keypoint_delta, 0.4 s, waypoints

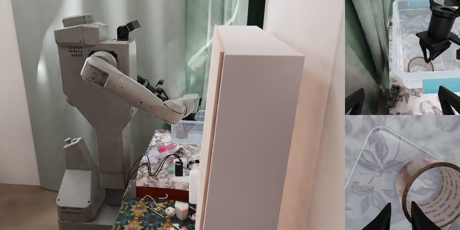R 87 808 1934, -25 96 11, -31 -19 93, 23. L -46 647 2055, 83 53 -16, -20 1 -98, 90. Camera 873, 0 34 94, 100 0 0

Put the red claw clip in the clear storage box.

R494452496512502495509502504 L500500500501500504499500496
